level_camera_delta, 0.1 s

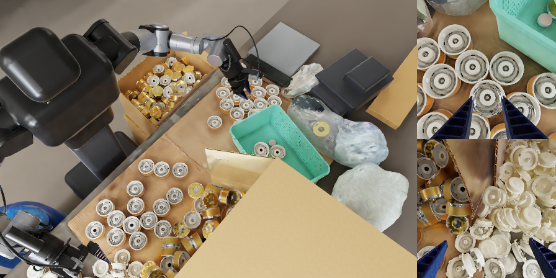R -354 1075 49, 70 61 -37, -45 -1 -89, 103. L 183 1177 828, 54 82 -22, -37 0 -93, 38. Camera 1288, 0 89 45, 100 0 0

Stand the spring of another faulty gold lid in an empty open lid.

L500520500500500500462
